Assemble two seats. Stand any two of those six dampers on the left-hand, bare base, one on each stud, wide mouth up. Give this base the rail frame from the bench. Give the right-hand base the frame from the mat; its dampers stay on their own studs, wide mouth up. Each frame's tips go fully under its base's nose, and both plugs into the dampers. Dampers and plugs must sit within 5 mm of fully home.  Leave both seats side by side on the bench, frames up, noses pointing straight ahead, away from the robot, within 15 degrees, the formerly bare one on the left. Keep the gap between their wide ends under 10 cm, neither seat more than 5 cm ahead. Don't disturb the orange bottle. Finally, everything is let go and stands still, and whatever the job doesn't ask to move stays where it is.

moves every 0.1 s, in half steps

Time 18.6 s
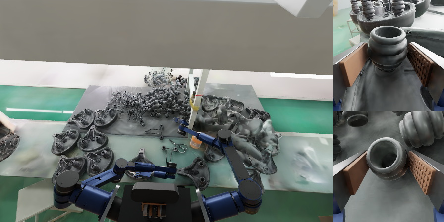C552 R536799454492578562595525480049 L437790329408532523529516594055

R497452488 L500500500500500500507
R495432482501498502490
R473432451499488503490 L504494499
R451440422497480502490 L509486499
R444442410497476502490 L519472497
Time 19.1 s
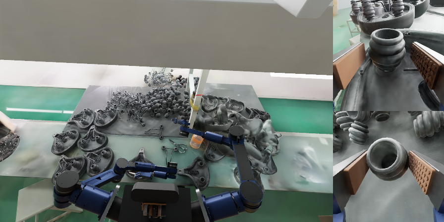C552 R529785443486579560596527488049 L437789329408532524530516594058

R434444402498474504490 L527460497499502498500
R437450400498474504490 L516452521485512488500
R436458398498474504490 L502448544471522478500
R434464400498476504490 L487444568463530472506
R432470396498474504490 L479442581455536467506
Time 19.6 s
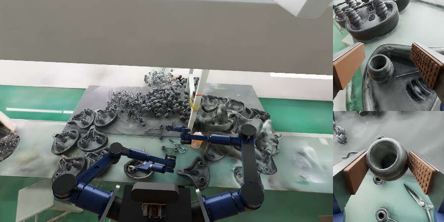C552 R509772412468580551594530513049 L440776338421554529551532580061

R430476393496474505490 L475438586454536466508
R430482393495474503490 L475436586454534466505
R429486391497474502490 L475442576459530470505
R428490389498474504490 L479448566465524472500
R428498389498474504490 L486466545478516481500
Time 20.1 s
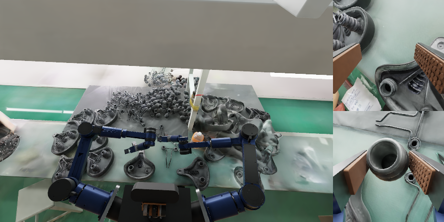C552 R491768382454580539588534534049 L435762357449584521581538544067

R429504391498474504490 L489478527488508489500
R429510388495474503490 L495490510492504495500
R429516388495474503490 L498498504
R428526389496474505490
R431532390498474504490
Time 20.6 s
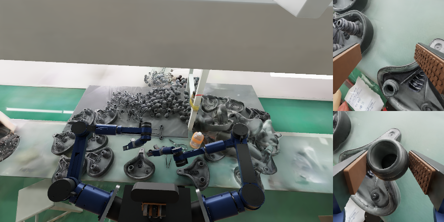C552 R471772353443579523575539553049 L434760359453586518584538540067

R440532401497478502490
R445528412497480502490
R461520440498486501490
R479512464498492501490
R490504485
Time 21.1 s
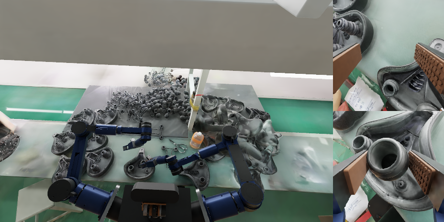C552 R460777336439578514567541562049 L434760359453586518584538540067

R498502497
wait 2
R504504495502500499506
R509510492503500498500
R520522482507498493500
R529532474511498491500
